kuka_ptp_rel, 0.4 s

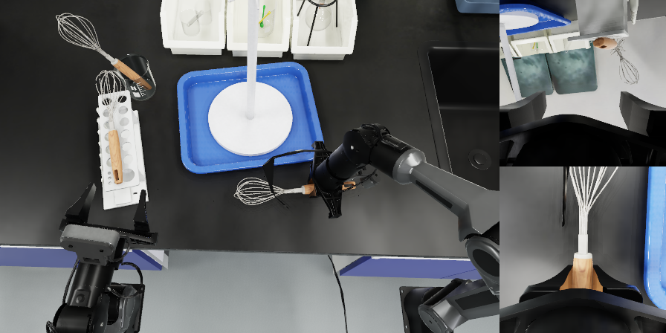R joints 33 101 -60 18 52 104, 244 -88 36, -3 25 -97, 99 15 1, 21. L joints -3 1 0 -3 12 9, 183 297 160, 99 -10 -4, 10 99 12, 86. Camera -39 55 807, 40 0 -92, 1 -100 1

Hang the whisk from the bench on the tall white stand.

R: PTP_REL {A1 1.94, A2 -7.52, A3 -5.52, A4 -8.85, A5 -0.20, A6 -15.50}
R: GRIP(0.0)
